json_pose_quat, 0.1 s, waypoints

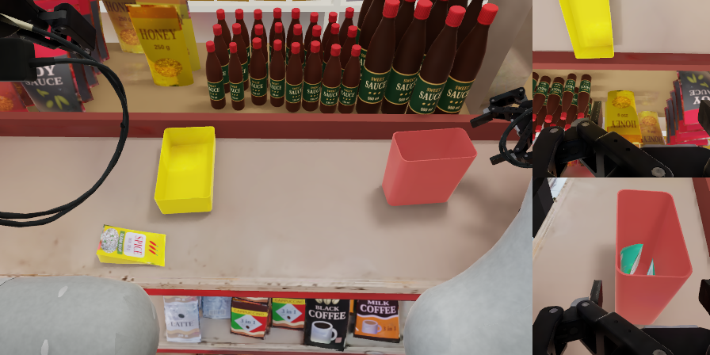R 433 -374 155, -7 83 -56, 99 12 5, 88. L 343 302 400, 48 3 -88, -3 100 1, 88. Camera -106 3 716, 62 3 -78, 3 -100 -2
{"right": {"position": [0.433, -0.374, 0.155], "rotation": [0.337, -0.577, -0.668, -0.328], "gripper": 0.088}, "left": {"position": [0.343, 0.302, 0.400], "rotation": [0.246, -0.012, 0.969, 0.010], "gripper": 0.088}}

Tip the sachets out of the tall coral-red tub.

{"right": {"position": [0.437, -0.376, 0.149], "rotation": [0.360, -0.587, -0.649, -0.324]}}
